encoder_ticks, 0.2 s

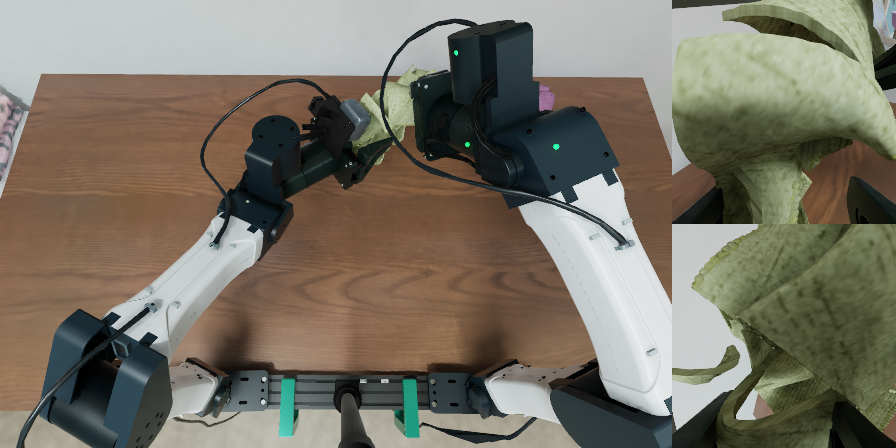R joints 24 91 104 -54 6 93, 403 -88 356, 72 21 -66, -62 -21 -75, 44. L joints -27 90 59 24 30 2, 394 -32 300, 56 -82 -11, -83 -56 2, 56. Camera 65 34 792, 34 -1 -94, 1 -100 1
2326,3082,3229,1435,2114,3111,44,1740,3067,2717,2317,2391,2071,56

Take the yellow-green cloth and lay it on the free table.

2329,3087,3227,1429,2112,3109,0,1741,3045,2695,2318,2380,2070,15
